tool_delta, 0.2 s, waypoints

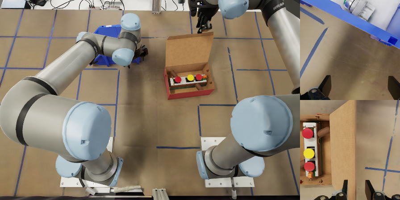R 242 645 569, -1 100 5, -12 -5 99, 29. L -72 827 485, -1 100 0, 85 1 53, 87. Camera 959, 1 95 31, 100 -1 0

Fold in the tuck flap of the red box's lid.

R501503500500500498500 L500500500500500500501
